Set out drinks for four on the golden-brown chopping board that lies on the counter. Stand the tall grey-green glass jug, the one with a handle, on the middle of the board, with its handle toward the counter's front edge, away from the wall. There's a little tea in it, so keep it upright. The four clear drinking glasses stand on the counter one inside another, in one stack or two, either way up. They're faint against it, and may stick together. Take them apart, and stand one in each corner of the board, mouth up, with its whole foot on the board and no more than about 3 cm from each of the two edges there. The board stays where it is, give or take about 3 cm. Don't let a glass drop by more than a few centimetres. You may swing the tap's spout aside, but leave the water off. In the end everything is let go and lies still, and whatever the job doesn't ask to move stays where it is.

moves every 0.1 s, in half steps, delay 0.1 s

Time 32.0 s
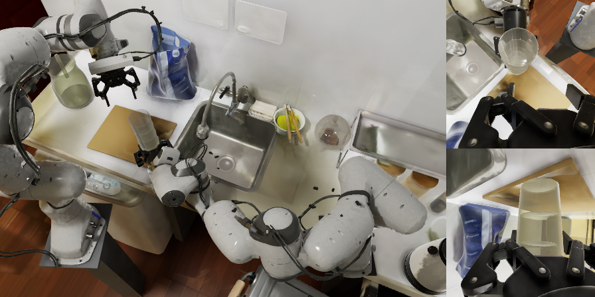C557 R428778437461538584410505456074e535716319 L414734445516590459407500464088e376636362

R457498499496488511490 L526492500491496495500
R459500496496488511490 L528492498491496495500
R459500496496488511490 L530494497489496496500
R463502496496490511490 L528494500491496495500
R465502494495490509490 L526492500491496497500
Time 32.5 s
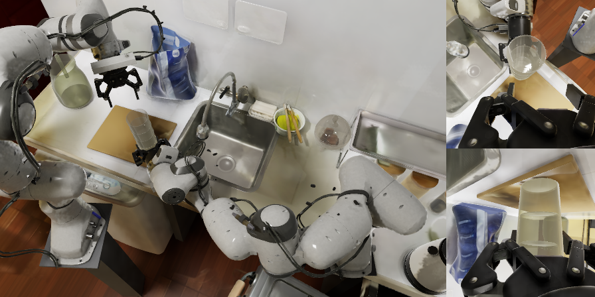C557 R426779438459538583411504454074e534717321 L416735445518588456407500462088e376636365

R468502493495492509490 L522490500493498497500
R470502493495492509490 L520488499495498497500
R470504493495492509490 L518488499
R470504493495492509490 L516488499
R470502493495492509490 L514488500
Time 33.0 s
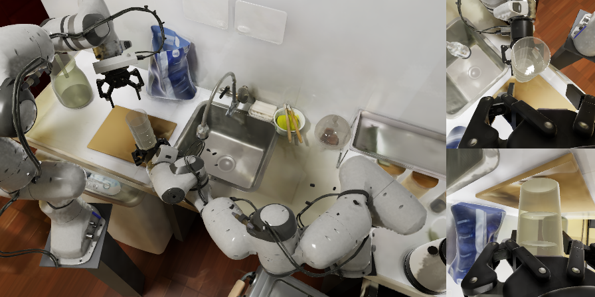C557 R425779438458538582412504453074e534717322 L417735445519587455408500462088e376636366

R474502492495494509490 L514488500
R481502495495496509490 L512490500
R489502496497498507490 L508492501
R495502497 L504496501
hold
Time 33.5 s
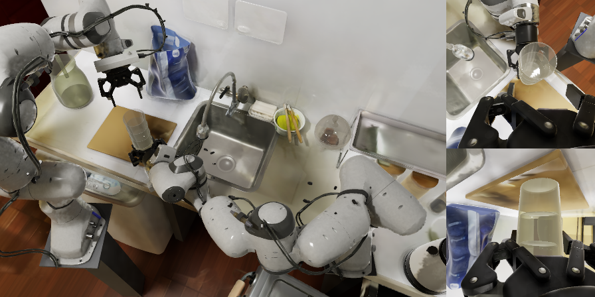C557 R422779438454538580413500450074e533718323 L419734445520587454408500461088e376636367

hold
hold
hold
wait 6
R502500498500500500515 L503516491
R502500498500500500515 L506530485
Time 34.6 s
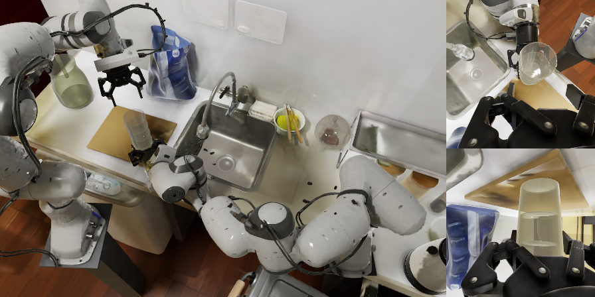C557 R422779438454537580413500450074e533718323 L419734445520586454408500461088e376636367

R502500498500500500515 L510548474
R504502499500502498509 L513564466
R507488505 L518566459
R509472507 L519562452
R509450509 L518546450
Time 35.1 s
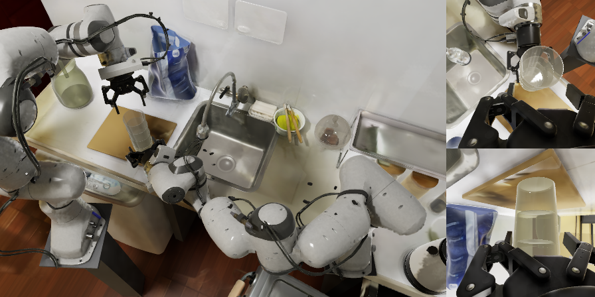C557 R421777437453537580414499450089e533717323 L422741439520585451408500462088e376636366

R509434507 L514532451507500503500
R513422504 L510518460509498503500
R516416501495504497500 L505512467509498503500
R518422499495504495500 L500510478511498502500
R520432499495504493500 L497512484511498502500
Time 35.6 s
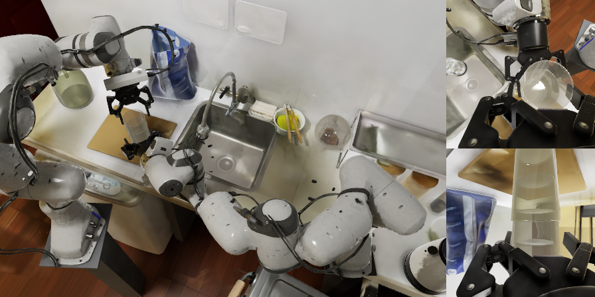C557 R419763438452535581414498449089e534711323 L425744432519585450407499462088e377636364

R520452499495504493500 L496512490508498501500
R520468499495504493500 L497514494508498501500
R520486499497504492460 L497514496508498501460
R520498499497504492460 L495514497508498501460
R520504499497504492460 L495510495506498501460
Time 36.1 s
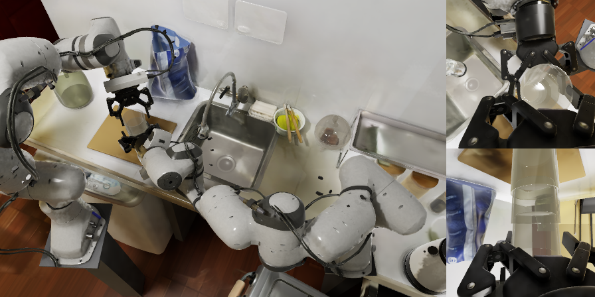C557 R421755439453536581413498450077e535704323 L425744431519585451408499462076e376636361

R509504491497500492460 L500508500506498501460
R507504491497500494460 L500508500504498501460
R507504493497500494460 L500508502504498501460
R507504493497502494460 L501500504
R507504495 L501492504
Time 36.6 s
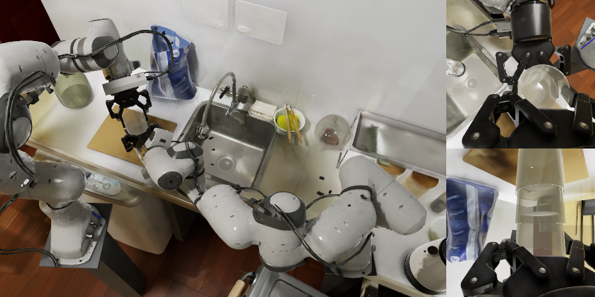C557 R421755439453536580414499450075e535703322 L425744431519586454408500462076e376636359

R507504495 L501472506
R506504497 L499454506
R504502499 L497428509
L497408509
R502506500 L497398509
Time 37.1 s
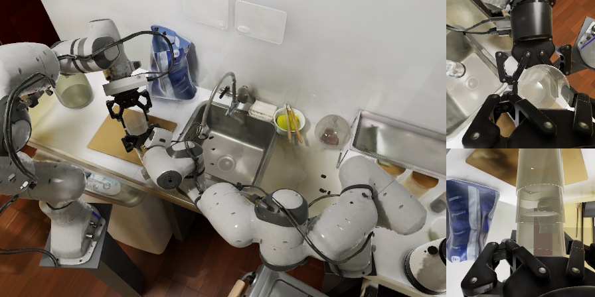C557 R421755438454538580413500450075e535701322 L425743430519587454407500462076e376636356

R502510502 L500392510
R501506504 L498398511
R499502504 L493418509
R499502504 L493434509
R499502504 L493444507494502499490
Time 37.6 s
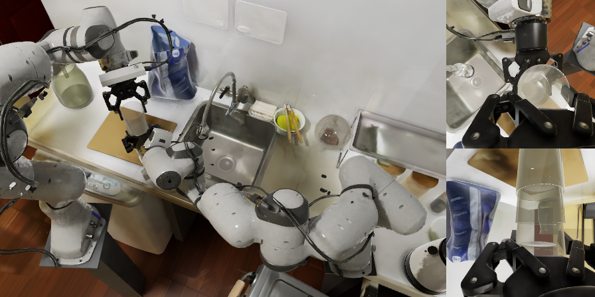C557 R422756438455539580413500451075e536700322 L426731430520588456408501460076e376637352

R499502504 L493446507494502499490
R499502504 L491448508494502499490
R499502504 L491446508494502501490
R499502504 L491448508
R498502502 L491454506
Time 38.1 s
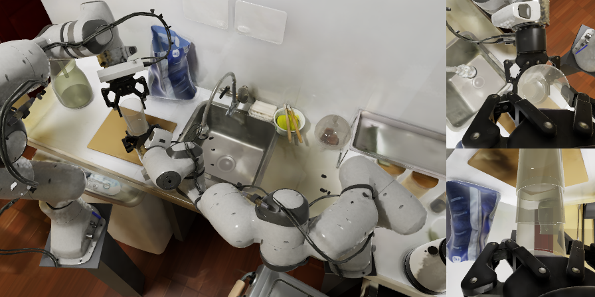C557 R422756438455539580413500451075e536700322 L426727431520588457408502461076e375637351

R498502502 L488462502494502501490
R499502504 L488468498492502501490
R499502504 L486470498492502501490
R499502504 L486470498492502501490
R499502504 L488474498492502501490
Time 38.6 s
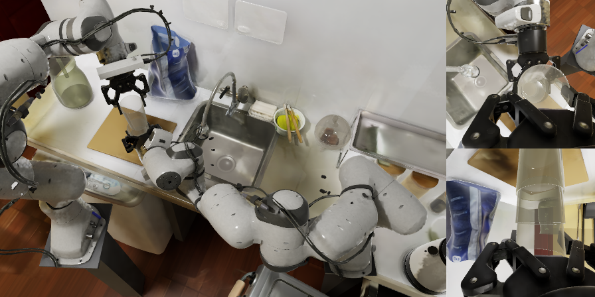C557 R422756438455538581413500451075e536701322 L426725432521587456408502460076e375637351

L489482498494502503490
L492494499496502503490
L496502499
L498506500
L500506500
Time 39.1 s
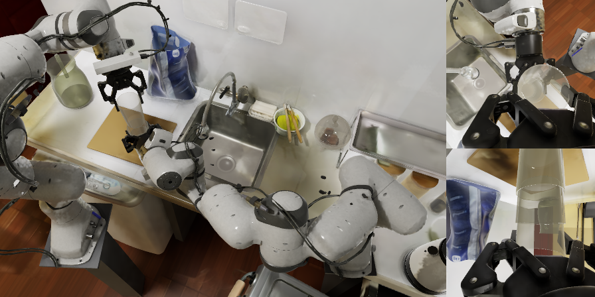C557 R422756438454537581413500451075e536701322 L425722431520587454408501461076e375637352

hold
hold
hold
hold
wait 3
R498502500498500500515 L507482517500496502490
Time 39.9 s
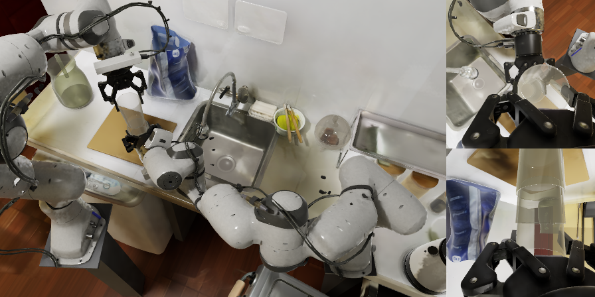C557 R422756438454537581413500451075e535702322 L425723432520586454408500461076e375637353

R498502500498500500515 L514464534500490500490
R498502500498500500515 L522460561500484500490
R498498498500500500509 L529464578500480500490
R493484495 L523478569498484498490
R491484493 L524508573495482497490
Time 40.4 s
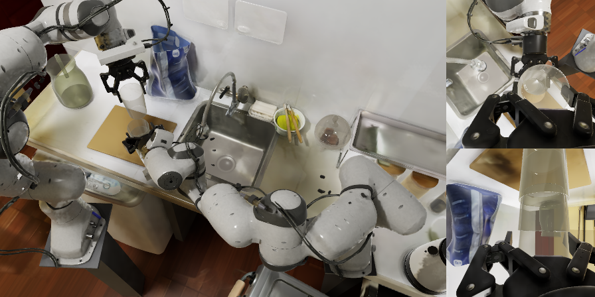C557 R422758439455539581413500451089e535702323 L428717440522588458411500454076e376636357

R493488493 L526534575497480496490
R497492496 L526544571497480496490
R500500500 L527560565499480496490
R502504500 L528572558499478494490
R502508500 L529582554501478494490
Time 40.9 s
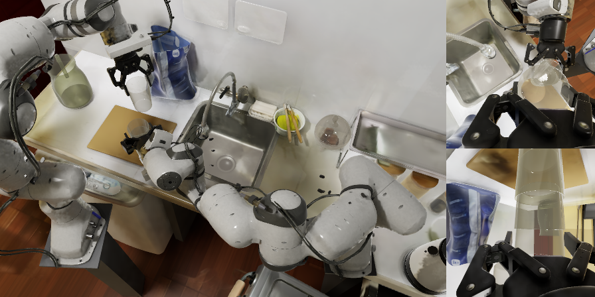C557 R422758438454538580413500451089e535702323 L431724451526588459416499445076e377636368

R500508500 L524564537501482494490
R500510498 L521570529499480494490
R498512498 L519576527501478494490
R497514496 L519588527501476494490
R498512498 L513572520501480494490
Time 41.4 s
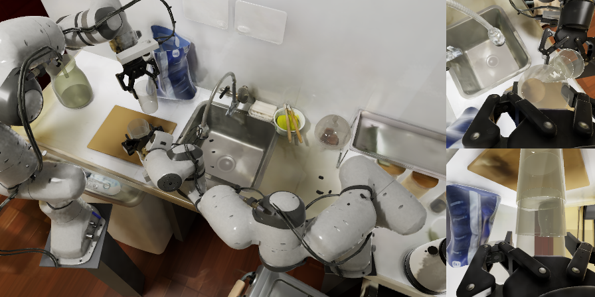C557 R422760438455538581413500451089e535704323 L434737458529588462422499438076e377637376

R498512498 L513576518501480494490
R498512498 L514580522503478493490
R498514498 L514590524503476493490
R498510498 L511572517501480496490
R496512501 L510576515501480496490
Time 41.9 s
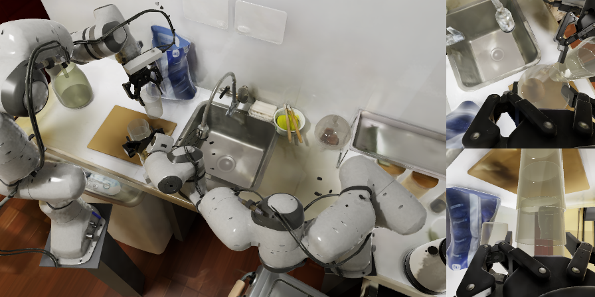C557 R422763438455538581413501451089e535706322 L436751462534588465428500431076e378639383

R496514501 L511582518501480496490
R496516501 L513590520503478495490
R496518501 L511592517501478496490
R496516501 L510586513501480496490
R496514501 L508574509501484496490
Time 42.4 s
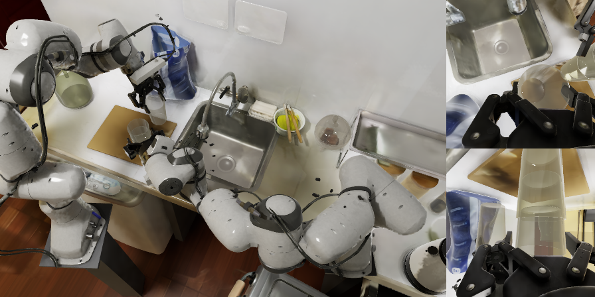C557 R422766438455538581413501451089e534708322 L437766465537587469434501425076e379641391

R496510501 L507554507503486495490
R496504499 L505544505504490497490
R496500499 L504536501504492497490
R496498499 L502532500504492497490
R496496499 L502530500503492495490
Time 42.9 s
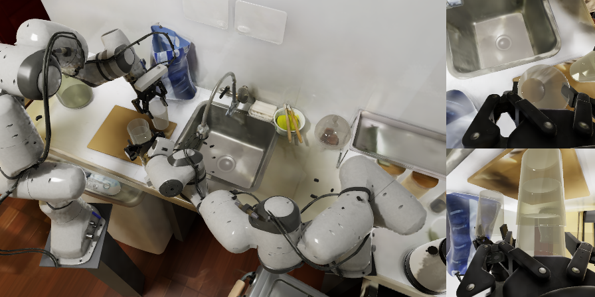C557 R422768438455538581413501451089e534710323 L438774466538587470437500422076e380643397

R498496500 L502524498503494495490
R498496500500498502460 L501524496503494495490
R498498500500498500460 L499524496504496497490
R500498502500500500460 L499522496506496497490
R500498502500500500460 L499520496505496495490
